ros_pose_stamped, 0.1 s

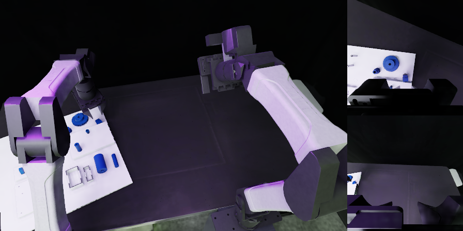R 336 -249 222, 74 1 -67, 0 -100 -1, 73. L 457 146 69, 28 11 -95, 34 -94 0, 33. Camera -131 8 719, 61 -16 -78, -25 -97 0
right_pose: {position: {x: 0.3359, y: -0.2485, z: 0.2224}, orientation: {x: -0.915, y: 0.001, z: -0.404, w: 0.005}}
right_gripper: {position: 0.0731}
left_pose: {position: {x: 0.4566, y: 0.1456, z: 0.0689}, orientation: {x: -0.974, y: -0.171, z: -0.148, w: 0.029}}
left_gripper: {position: 0.0331}

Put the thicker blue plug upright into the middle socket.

right_gripper: {position: 0.0732}
left_pose: {position: {x: 0.4614, y: 0.1477, z: 0.0507}, orientation: {x: -0.973, y: -0.172, z: -0.151, w: 0.026}}
left_gripper: {position: 0.0327}
